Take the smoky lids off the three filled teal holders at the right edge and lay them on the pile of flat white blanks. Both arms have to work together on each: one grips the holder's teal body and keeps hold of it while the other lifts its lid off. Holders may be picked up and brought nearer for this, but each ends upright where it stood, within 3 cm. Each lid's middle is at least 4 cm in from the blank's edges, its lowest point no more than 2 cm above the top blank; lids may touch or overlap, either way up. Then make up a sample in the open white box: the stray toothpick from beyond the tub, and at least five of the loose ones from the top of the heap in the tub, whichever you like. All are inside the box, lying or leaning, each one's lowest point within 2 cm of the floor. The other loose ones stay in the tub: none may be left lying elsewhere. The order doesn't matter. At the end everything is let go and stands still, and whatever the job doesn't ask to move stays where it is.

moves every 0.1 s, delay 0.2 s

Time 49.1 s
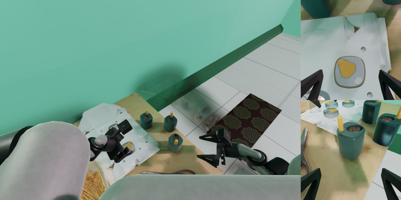C546 R552649324412536531533500594085e610585233 L475649327552579534555500416079e409560255

L462485500502521510500
L457488501502523511500
L455492501503523512500
L458494500502522512500
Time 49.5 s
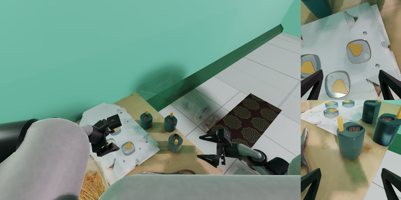C546 R552649324412536531533500594085e610585233 L463641327551583523532506406079e407542258

L462496498501522511492
L463497499502523511492
L465501497502523511489
L467504495501523511494
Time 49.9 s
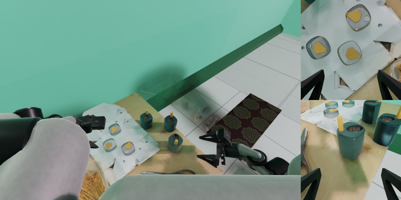C546 R552649324412536531533500594085e610585233 L447638328543589512499513401073e407534259

L470506494500522511488
L470506495501522511492
L472508495501523510486
L473510494501522510491
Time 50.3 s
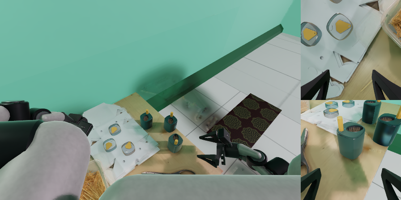C546 R552649324412536531533500594085e610585233 L433638328531595503464514408057e407534260

L474512495501522510486
L475513495501522510491
L477516495501520509490
L479520493500519509495
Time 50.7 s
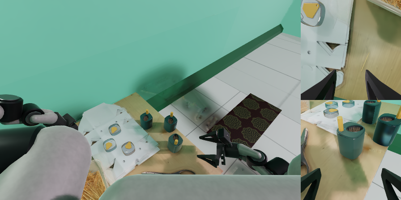C546 R552649324412536531533500594085e610585233 L421640328516599498434509425038e406540259

L485519495500514507500
L491517496500510504500e503519499
L497512499501505502500e502509502
L499504506
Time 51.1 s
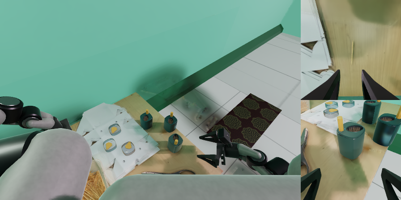C546 R552649324412536531533500594085e610585233 L413647325504600496417501444030e406552257

L500503508
L501509501
L500506499
L500503498
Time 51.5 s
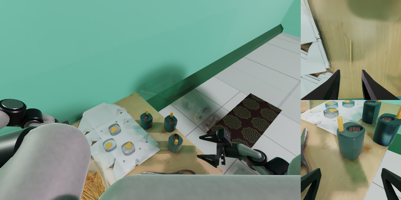C546 R552649324412536531533500594085e610585233 L413650327503600498416501446030e407555257

hold
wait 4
L498501500
hold
hold
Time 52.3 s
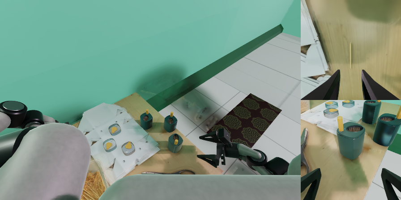C546 R552649324412536531533500594085e610585233 L412651326503600498416501446030e407556257

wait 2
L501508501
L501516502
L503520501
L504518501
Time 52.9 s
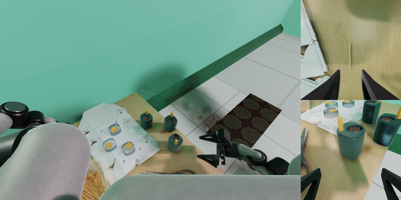C546 R552649324412536531533500594085e610585233 L412653326501600498416500446030e408559257

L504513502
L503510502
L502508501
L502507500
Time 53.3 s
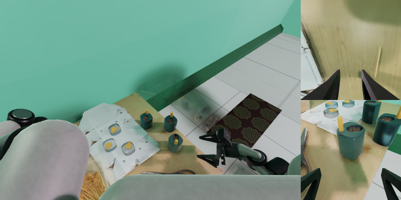C546 R552649324412536531533500594085e610585233 L412660327501600498416500445030e410567257

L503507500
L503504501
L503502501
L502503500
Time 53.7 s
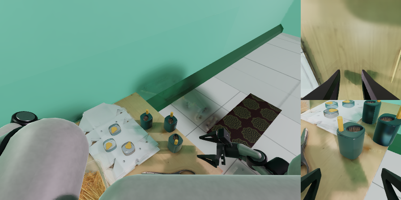C546 R552649324412536531533500594085e610585233 L412664327501600497416499445030e412570257

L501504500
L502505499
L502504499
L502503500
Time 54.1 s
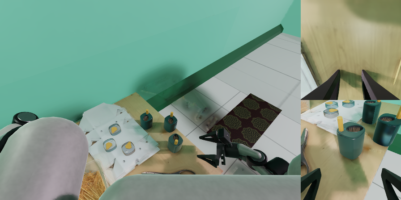C546 R552649324412536531533500594085e610585233 L412665327501600498416500446030e413571258

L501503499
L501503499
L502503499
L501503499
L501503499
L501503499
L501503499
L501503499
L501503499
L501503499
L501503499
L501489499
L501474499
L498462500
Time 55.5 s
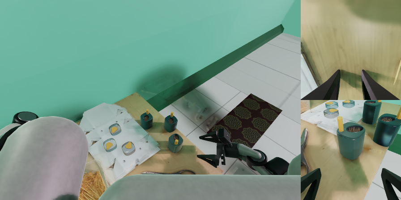C546 R552649324412536531533500594085e610585233 L413664327502600497416500446030e412570258

L491458503
L484468494
L480481485
L478494481
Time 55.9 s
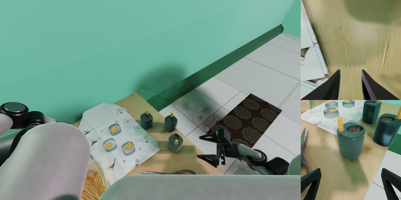C546 R552649324412536531533500594085e610585233 L412651326503600497415501447030e408557257

L481499485
L485501489
L487500493
L488499497
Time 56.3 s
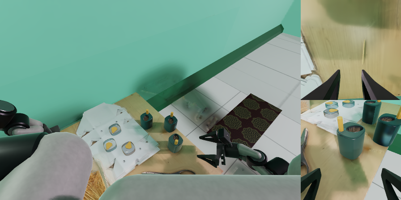C546 R552649324412536531533500594085e610585233 L405648319503600496415501447030e406543259

L491501500
L492504502
L493506501
L495507500
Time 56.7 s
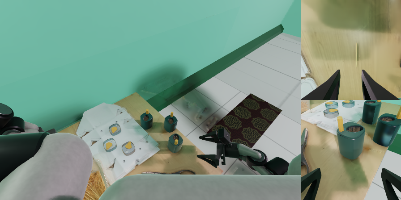C546 R552649324412536531533500594085e610585233 L403648316503600496415500447030e406540259

L495506502
L495504503
L497502503
L498500504
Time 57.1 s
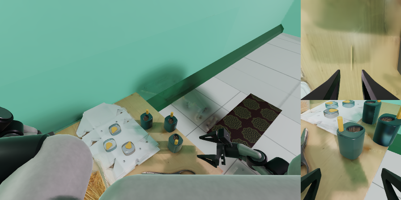C546 R552649324412536531533500594085e610585233 L401651315502600495415500447030e406542259

L498500504
L498500504
L498499504
L498499503
L498499503
L499499502
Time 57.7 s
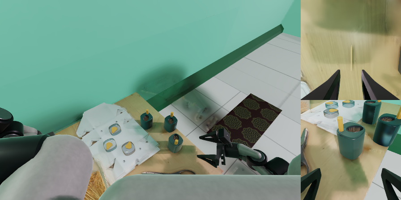C546 R552649324412536531533500594085e610585233 L401651315503600496416500447030e406542259

hold
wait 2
L499507501
L498515502499499500500
L500522497
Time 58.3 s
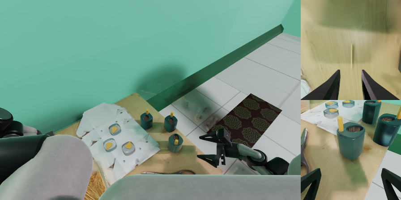C546 R552649324412536531533500594085e610585233 L401651316502600498416501446030e406544258

L507524490497501496500
L508519492497501496500
L505512497498502498500
L504507500
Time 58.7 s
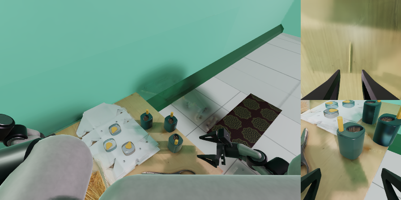C546 R552649324412536531533500594085e610585233 L399659317501600498417500444030e407558254

L505507497
L505507495498502498500
L505504495498502498500
L505503495498502498500
